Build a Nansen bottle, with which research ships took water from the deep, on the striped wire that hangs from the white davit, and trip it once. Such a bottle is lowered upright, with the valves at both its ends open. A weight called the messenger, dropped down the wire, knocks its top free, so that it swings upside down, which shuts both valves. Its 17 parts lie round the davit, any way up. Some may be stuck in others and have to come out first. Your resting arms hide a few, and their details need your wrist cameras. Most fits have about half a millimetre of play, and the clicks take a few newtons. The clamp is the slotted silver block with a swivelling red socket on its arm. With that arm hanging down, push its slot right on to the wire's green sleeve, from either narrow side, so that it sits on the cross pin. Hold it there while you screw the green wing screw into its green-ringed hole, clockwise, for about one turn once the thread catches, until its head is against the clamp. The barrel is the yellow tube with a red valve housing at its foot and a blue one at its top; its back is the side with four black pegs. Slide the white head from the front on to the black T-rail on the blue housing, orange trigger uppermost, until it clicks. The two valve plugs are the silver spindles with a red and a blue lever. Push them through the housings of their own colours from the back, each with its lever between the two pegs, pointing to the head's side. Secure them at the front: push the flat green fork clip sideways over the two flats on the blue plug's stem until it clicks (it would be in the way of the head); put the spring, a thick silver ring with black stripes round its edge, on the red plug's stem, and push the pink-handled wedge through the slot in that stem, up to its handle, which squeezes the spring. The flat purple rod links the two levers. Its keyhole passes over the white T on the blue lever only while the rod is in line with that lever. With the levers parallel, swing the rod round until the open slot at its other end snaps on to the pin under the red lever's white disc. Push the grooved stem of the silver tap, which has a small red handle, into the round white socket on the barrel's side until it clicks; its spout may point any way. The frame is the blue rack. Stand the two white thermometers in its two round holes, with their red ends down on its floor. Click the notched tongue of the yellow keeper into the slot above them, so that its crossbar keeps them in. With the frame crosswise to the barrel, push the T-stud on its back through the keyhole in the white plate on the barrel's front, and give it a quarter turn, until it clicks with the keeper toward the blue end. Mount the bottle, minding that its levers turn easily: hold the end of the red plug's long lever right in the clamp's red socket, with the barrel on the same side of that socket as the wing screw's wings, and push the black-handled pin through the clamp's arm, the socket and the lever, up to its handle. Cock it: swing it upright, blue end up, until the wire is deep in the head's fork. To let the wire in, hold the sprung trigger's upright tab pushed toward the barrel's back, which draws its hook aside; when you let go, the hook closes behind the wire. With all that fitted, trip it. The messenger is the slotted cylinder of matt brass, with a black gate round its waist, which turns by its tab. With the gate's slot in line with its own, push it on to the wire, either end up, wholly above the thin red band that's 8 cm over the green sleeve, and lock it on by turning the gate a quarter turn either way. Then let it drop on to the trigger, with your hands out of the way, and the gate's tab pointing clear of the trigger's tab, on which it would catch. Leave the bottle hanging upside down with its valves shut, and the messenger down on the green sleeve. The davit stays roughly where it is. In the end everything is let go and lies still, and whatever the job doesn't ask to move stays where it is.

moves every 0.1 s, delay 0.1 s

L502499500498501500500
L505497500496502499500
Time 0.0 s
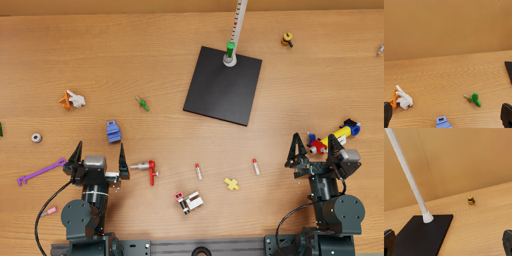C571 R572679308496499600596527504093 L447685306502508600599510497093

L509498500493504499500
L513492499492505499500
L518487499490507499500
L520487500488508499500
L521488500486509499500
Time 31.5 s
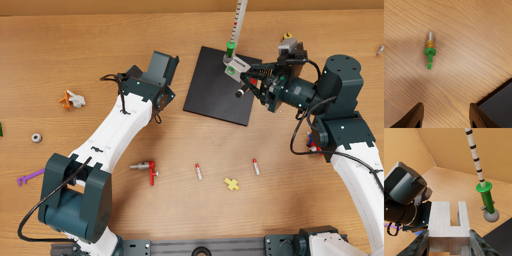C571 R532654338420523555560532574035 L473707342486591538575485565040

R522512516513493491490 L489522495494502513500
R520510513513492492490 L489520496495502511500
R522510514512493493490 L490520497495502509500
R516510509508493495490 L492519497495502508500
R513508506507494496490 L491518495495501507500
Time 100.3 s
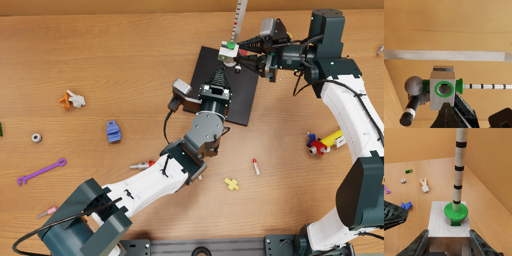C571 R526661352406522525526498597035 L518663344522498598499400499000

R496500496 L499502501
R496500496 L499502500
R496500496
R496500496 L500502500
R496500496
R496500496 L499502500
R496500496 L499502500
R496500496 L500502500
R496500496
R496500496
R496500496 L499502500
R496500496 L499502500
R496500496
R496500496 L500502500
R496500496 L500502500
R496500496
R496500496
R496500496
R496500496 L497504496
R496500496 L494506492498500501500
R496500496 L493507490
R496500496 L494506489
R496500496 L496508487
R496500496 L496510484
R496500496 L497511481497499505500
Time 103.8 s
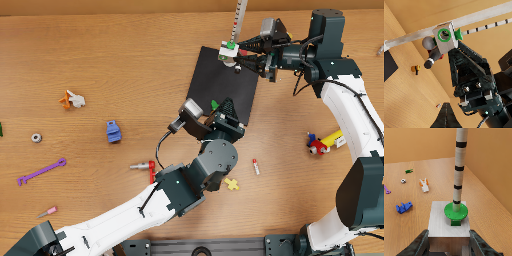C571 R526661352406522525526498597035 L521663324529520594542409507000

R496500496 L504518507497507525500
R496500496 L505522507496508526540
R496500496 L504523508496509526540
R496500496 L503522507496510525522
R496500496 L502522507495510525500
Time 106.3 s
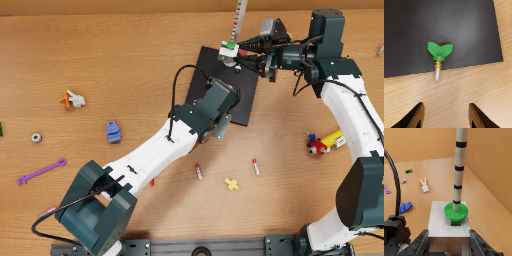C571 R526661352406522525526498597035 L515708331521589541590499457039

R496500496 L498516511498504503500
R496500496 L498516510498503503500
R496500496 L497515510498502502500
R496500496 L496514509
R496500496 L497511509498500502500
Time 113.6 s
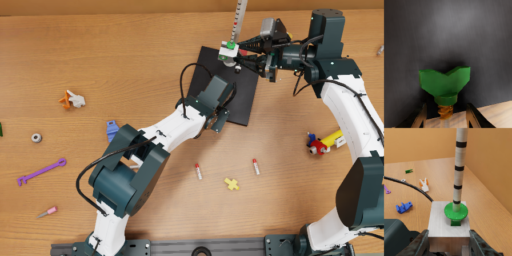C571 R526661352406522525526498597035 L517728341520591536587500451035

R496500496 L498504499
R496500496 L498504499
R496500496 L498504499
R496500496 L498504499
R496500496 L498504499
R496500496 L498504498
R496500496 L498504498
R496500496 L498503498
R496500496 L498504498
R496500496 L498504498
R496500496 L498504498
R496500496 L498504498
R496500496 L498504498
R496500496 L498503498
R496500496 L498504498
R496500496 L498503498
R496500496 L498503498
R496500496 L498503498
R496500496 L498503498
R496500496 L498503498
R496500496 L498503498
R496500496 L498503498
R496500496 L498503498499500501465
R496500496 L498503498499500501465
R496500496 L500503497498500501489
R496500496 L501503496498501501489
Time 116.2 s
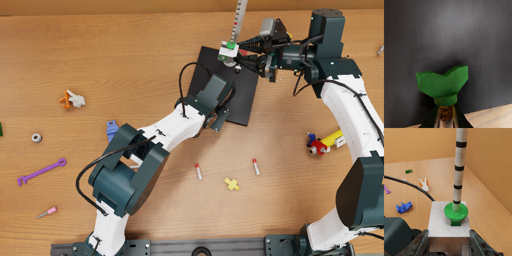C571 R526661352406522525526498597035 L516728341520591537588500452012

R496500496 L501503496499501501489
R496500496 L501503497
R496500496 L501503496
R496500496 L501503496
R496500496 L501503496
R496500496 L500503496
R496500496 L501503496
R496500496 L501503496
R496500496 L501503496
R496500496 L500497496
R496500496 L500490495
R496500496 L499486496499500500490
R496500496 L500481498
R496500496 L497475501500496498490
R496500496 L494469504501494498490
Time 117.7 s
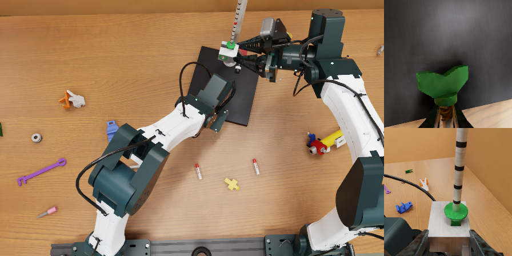C571 R526661352406522525526498597035 L515728340518592534587501452012

R496500496 L488466510502489496490
R496500496 L484463517504485495490
R496500496 L476467518504480494490
R496500496 L471471515503477494490
R496500496 L469471515503475493490
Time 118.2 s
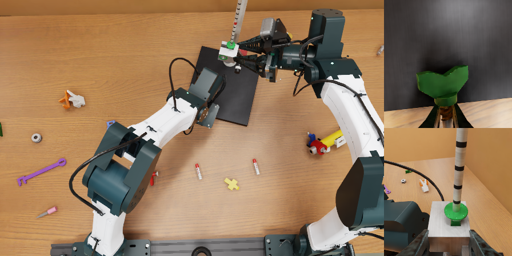C571 R526661352406522525526498597035 L506726343514594532595497468012

R496500496 L468473514502474493490
R496500496 L467474514502473493490
R496500496 L466474514503473493490
R496500496 L466472514504472492490
R496500496 L466471512504472492490
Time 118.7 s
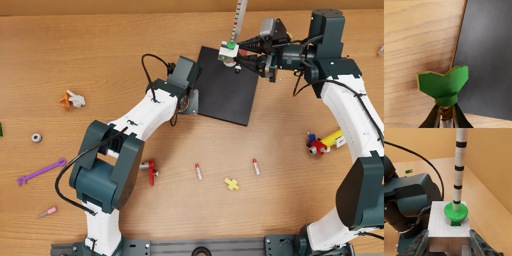C571 R526661352406522525526498597035 L492724348510594534599490500012

R496500496 L466472510504472493490
R496500496 L465474508503473493490
R496500496 L466475507503473493490
R496500496 L466475507504472494490
R496500496 L473475511505472493490
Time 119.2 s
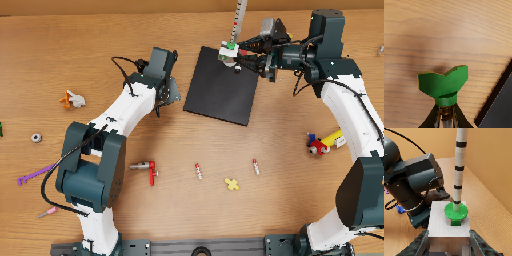C571 R526661352406522525526498597035 L478721353505593536593482533012

R496500496 L478475515505472493490
R496500496 L484477515505472494490
R496500496 L488478517506471494490
R496500496 L497484514506472495490
R496500496 L503491511504472495490
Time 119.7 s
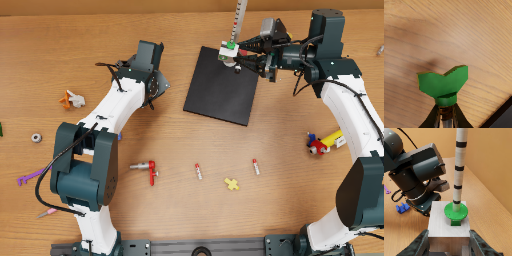C571 R526661352406522525526498597035 L472718356501592538576474560012

R496500496 L503494511504472495490
R496500496 L503493512504471495490
R496500496 L504491513505471495490
R496500496 L504491513506471495490
R496500496 L503491513506471495490
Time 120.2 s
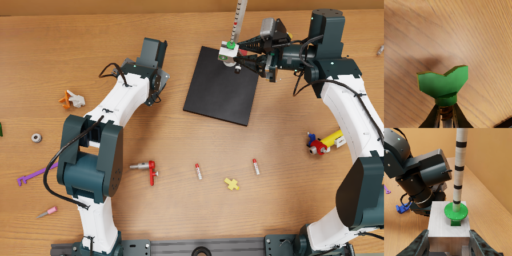C571 R526661352406522525526498597035 L472721359495592538549469581012

R496500496 L503492512506471495490
R496500496 L503492512507471495490
R496500496 L504492512507471495490
R496500496 L505493513508473495490
R496500496 L505493515509475495490
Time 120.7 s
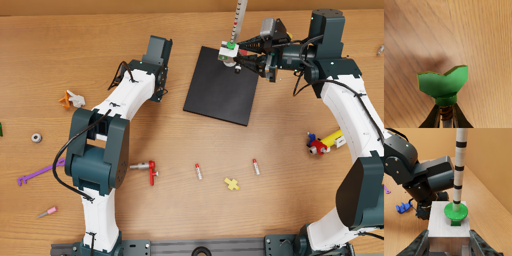C571 R526661352406522525526498597035 L472724363489592538517464592012

R496500496 L504497510508481497490
R496500496 L503498506506486499490
R496500496 L503498502504490501490
R496500496 L503499500503493501490
R496500496 L503499499503495502490
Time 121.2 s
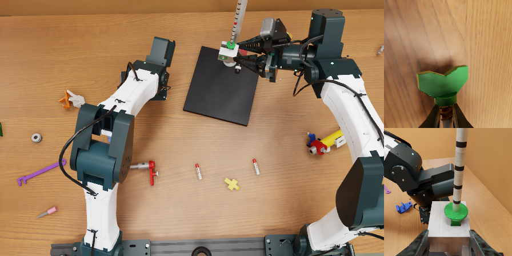C571 R526661352406522525526498597035 L472728364486592538500462592012

R496500496 L503497499503496502490
R496500496 L503499499503496502490
R496500496 L503502500503497502490
R496500496 L503501500502497503490
R496500496 L503499500502498503490
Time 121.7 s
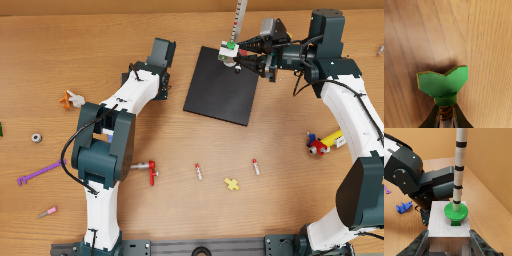C571 R526661352406522525526498597035 L472730365486591539496460592012

R496500496 L503496501502498503490
R496500496 L503493501503499503490
R496500496 L504492501503499502490
R496500496 L504491502503499502490
R496500496 L504491501503499502490
R496500496 L504491501503499502490
R496500496 L504491501503499502490
R496500496 L504491501503499502490
R496500496 L504491501503499502490
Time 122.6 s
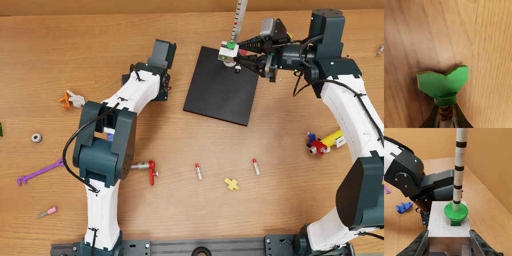C571 R526661352406522525526498597035 L472731364485591538496461592012

R496500496 L503491501503499502490
R496500496 L502492502503499502490
R496500496 L500492502
R496500496 L499493502
R496500496 L500493501
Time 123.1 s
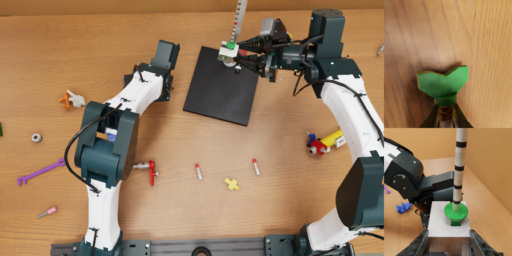C571 R526661352406522525526498597035 L472730364483590539496459591012

R496500496 L500493501
R496500496 L500493501
R496500496 L500493501
R496500496 L500493501
R496500496 L501494501
R496500496 L501493501
R496500496 L501494501
R496500496 L501494501
R496500496 L500494501
R496500496 L501494501
R496500496 L500494501
R496500496 L500494501
R496500496 L501494501
R496500496 L501494501
R496500496 L500494501
R496500496 L501494501
R496500496 L501494501
R496500496 L501494501
R496500496 L500494501
R496500496 L500494501
R496500496 L501494501
R496500496 L500494501
R496500496 L501494501
R496500496 L501494501
R496500496 L501494501
R496500496 L501494501
R496500496 L500495501
R496500496 L500496501
R496500496 L500498501
R496500496 L500500500
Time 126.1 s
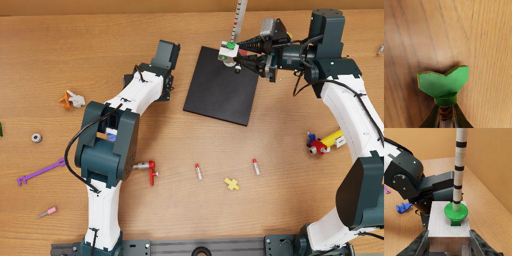C571 R526661352406522525526498597035 L473730365482590540496458591012

R496500496
R496500496 L499502498
R496500496 L499502498
R496500496 L499501498
R496500496 L499501498
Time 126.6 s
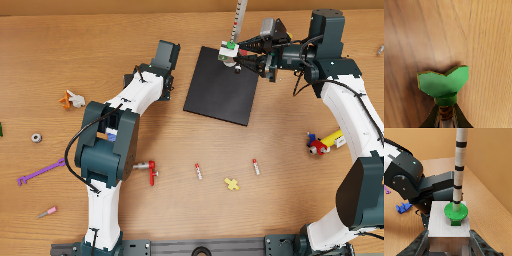C571 R526661352406522525526498597035 L473730365483589541496458590012

R496500496 L499501498
R496500496 L499501498
R496500496 L499501498
R496500496
R496500496
R496500496
R496500496
R496500496 L500499501
R496500496 L500500501
R496500496
R496500496
R496500496
R496500496
R496500496
R496500496
R496500496
R496500496
R496500496 L500502500
R496500496 L500503500
R496500496 L500503499
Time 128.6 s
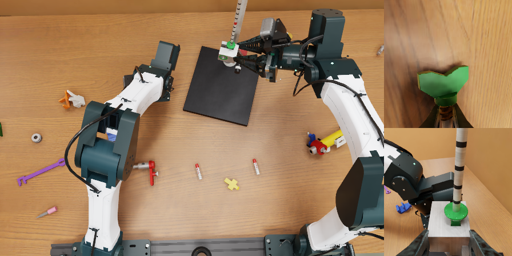C571 R526661352406522525526498597035 L473731365483589541496457590012

R496500496 L499503498
R496500496 L499503498
R496500496 L500503499
R496500496 L500502499
R496500496 L499502499
R496500496 L499502499
R496500496 L500502499
R496500496 L500502499
R496500496 L500502499
R496500496 L500502499
R496500496 L500502499
R496500496 L500502499
R496500496 L499502499
R496500496 L500502499
R496500496 L500502499
R496500496 L500502499
R496500496 L500502499
R496500496 L500502499
R496500496 L500502499
R496500496 L500502499
R496500496 L500502499
R496500496 L500502499
R496500496 L500502499
R496500496 L500502499
R496500496 L500502499499500500524
R496500496 L500502499499500500524
R496500496 L500502500499500500517
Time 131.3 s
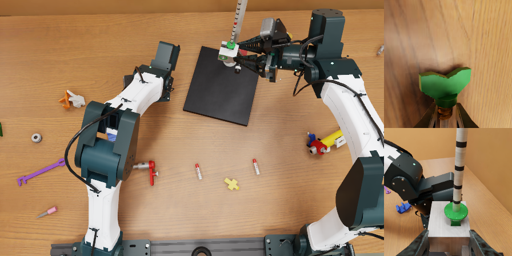C571 R526661352406522525526498597035 L472730366482589543495456590033

R496500496 L500505497
R496500496 L500505497
R496500496 L500505497
R496500496 L501499496
R496500496 L501494494
R496500496 L502491494
R496500496 L503489495
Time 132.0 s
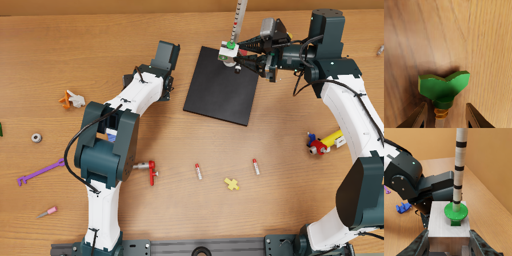C571 R526661352406522525526498597035 L472730364481589541496458591034

R496500496 L504485496
R496500496 L505481495
R496500496 L506476496502502497500
R496500496 L507475496501504497500
R496500496 L499472501501506498500
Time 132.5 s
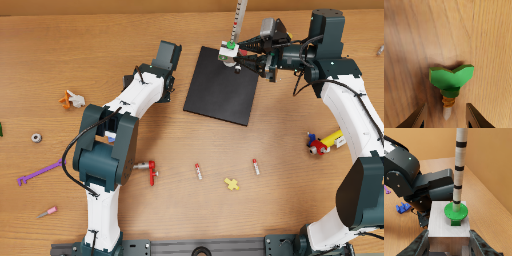C571 R526661352406522525526498597035 L473726362482590540497459591034

R496500496 L493470506500507498500
R496500496 L488472506498512499500
R496500496 L484472508497516499500
R496500496 L480472509496521500500
R496500496 L480472508495525500500
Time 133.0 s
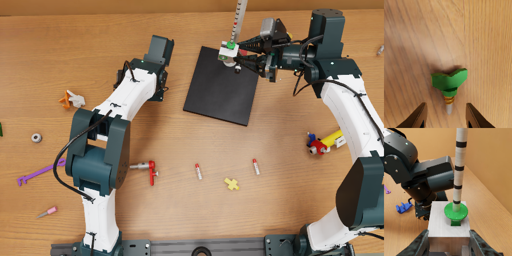C571 R526661352406522525526498597035 L468722360484593534510467594034

R496500496 L482473507495527499500
R496500496 L484474507496528499500
R496500496 L487481507496529498500
R496500496 L491486507496528497500
R496500496 L495489507497522497500
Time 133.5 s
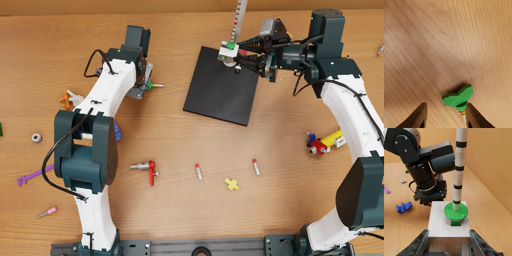C571 R526661352406522525526498597035 L460718360492596527539479589034

R496500496 L498493508498523496500
R496500496 L499497507497525496500
R496500496 L497500507496527496500
R496500496 L497503507496528496500
R496500496 L498503507497529495536
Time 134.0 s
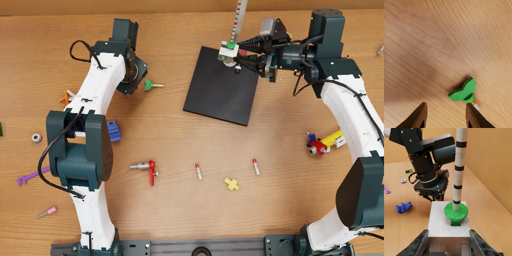C571 R526661352406522525526498597035 L458717360500598522563483576034

R496500496 L499503507497529494536
R496500496 L500502507498529494516
R496500496 L500502507500530493500
R496500496 L500501507501530493500
R496500496 L499500506501530492500
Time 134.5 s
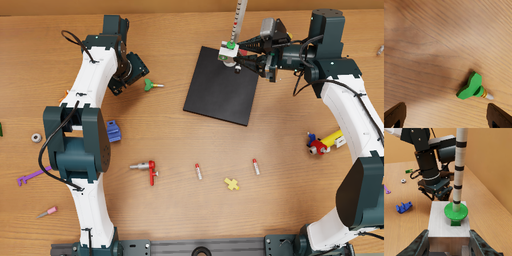C571 R526661352406522525526498597035 L457718361510598516585483550070

R496500496 L498500507502529492500
R496500496 L499500507503529491500
R496500496 L500499506503521492500
R496500496 L501499506502513493500
R496500496 L502498505501507494500
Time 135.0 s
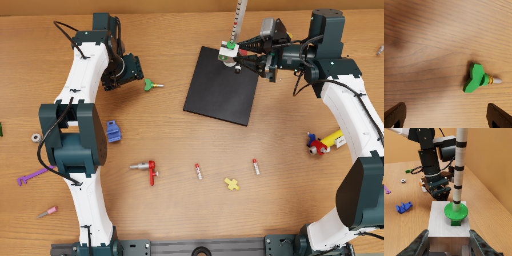C571 R526661352406522525526498597035 L456718362519597512595478524070

R496500496 L502499506501503495500
R496500496 L501499505501502495500
R496500496 L500500505501501496500
R496500496 L500500504500500496500
R496500496 L500500504500500496500
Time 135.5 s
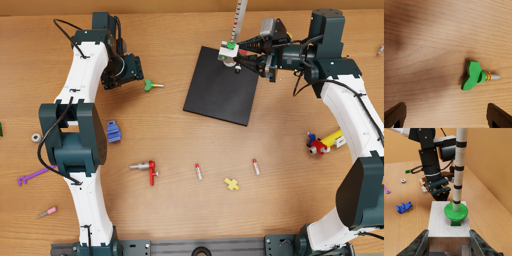C571 R526661352406522525526498597035 L456718362520597512595477521070

R496500496 L500500504500500496500
R496500496 L500500504500500496500
R496500496 L500500504500500496500
R496500496 L500500504500500496500
R496500496 L500500504500500496500
R496500496 L499500502
R496500496
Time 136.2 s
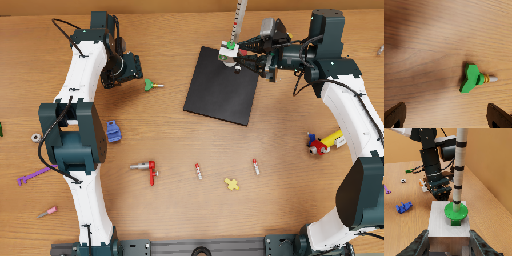C571 R526661352406522525526498597035 L456718363523597512595475521070

R496500496
R496500496 L499500501501508497500
R496500496 L498501502502516496500
R496500496 L496501503504522494500
R496500496 L497501502506525494500
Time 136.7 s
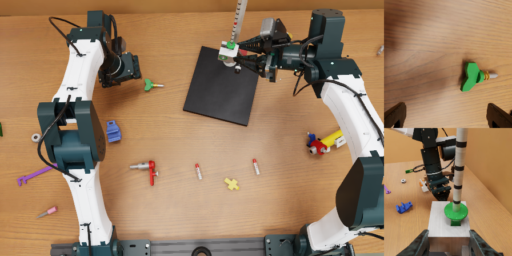C571 R526661352406522525526498597035 L455718363528596509595471511070

R496500496 L498499502507526493500
R496500496 L500498502508527492500
R496500496 L500498503510527492500
R496500496 L500498503510527491500
R496500496 L499497502511527491500
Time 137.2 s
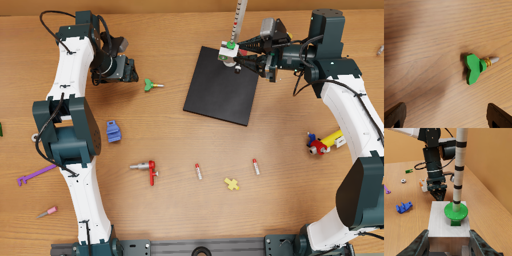C571 R526661352406522525526498597035 L453719363539592506591463479070

R496500496 L499497503512527491500
R496500496 L499496503513526490500
R496500496 L499496503514526490500
R496500496 L499496503515525490500
R496500496 L499495503516525490500
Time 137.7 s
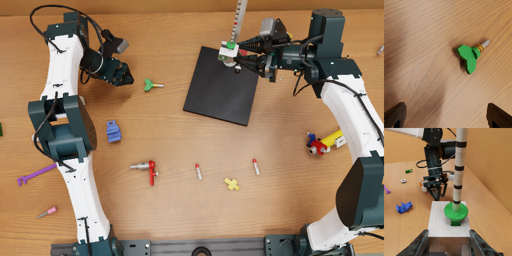C571 R526661352406522525526498597035 L451718364550587504575459448070

R496500496 L499495503517524489500
R496500496 L499494503518523489500
R496500496 L499495503518522489500
R496500496 L500494503519522489500
R496500496 L503497504520521489500
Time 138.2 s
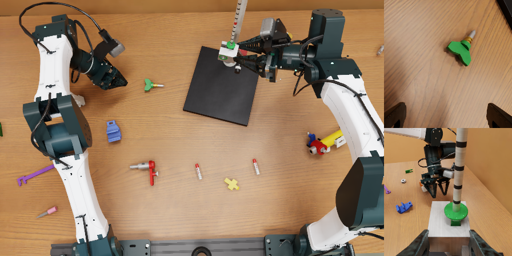C571 R526661352406522525526498597035 L449717364561579504553464423070

R496500496 L505499503521521489500
R496500496 L510506501520520488500
R496500496 L514513499519519487500
R496500496 L522516497519519486500
R496500496 L527517495517518487500
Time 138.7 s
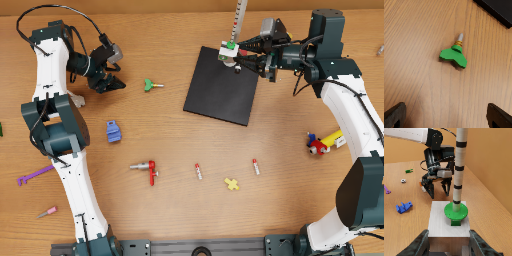C571 R526661352406522525526498597035 L451719365571570506528480406070

R496500496 L524512495513514489500
R496500496 L524507497513511490500
R496500496 L525505499513510491500
R496500496 L524501497509508493500
R496500496 L522498498507506494500
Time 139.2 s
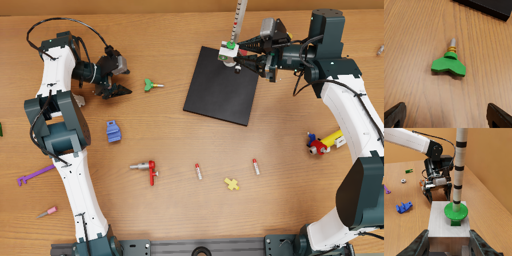C571 R526661352406522525526498597035 L456724364578562507514494401070

R496500496 L518499499506505494500
R496500496 L517499499505504495500
R496500496 L516500499504503495500
R496500496 L516502497501502496500
R496500496 L516502497500502496500
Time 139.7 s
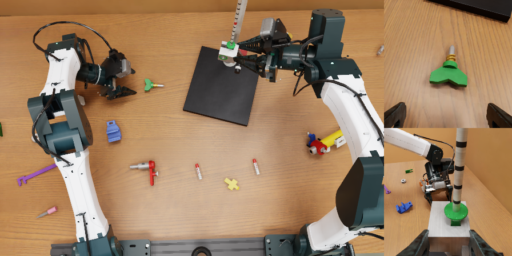C571 R526661352406522525526498597035 L459725365580559508511499401070

R496500496 L515502497500501497500
R496500496 L513501497500501497500
R496500496 L512500496499501497500
R496500496 L511497497499501497500
R496500496 L511497497499501497500
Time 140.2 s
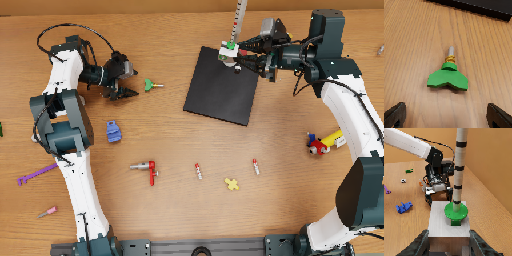C571 R526661352406522525526498597035 L460727365580559508510500400070

R496500496 L511497498499501497500
R496500496 L510497498
R496500496 L510497498
R496500496 L510497498
R496500496 L510497498
R496500496 L510497498
R496500496 L510497498
R496500496 L510497498
R496500496 L510497498
R496500496 L510497498
R496500496 L509497498
R496500496 L506498498
R496500496 L504499498
R496500496 L503499498
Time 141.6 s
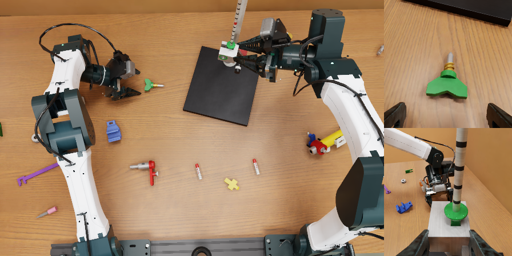C571 R526661352406522525526498597035 L462726365581558507509500400070

R496500496 L503499498
R496500496 L503499498
R496500496 L503499498
R496500496 L503499498
R496500496 L503499498
R496500496 L502499499
R496500496 L501498500
R496500496 L500497501
R496500496 L500497501
R496500496 L499500502500501501500
R496500496 L499502503500503502500
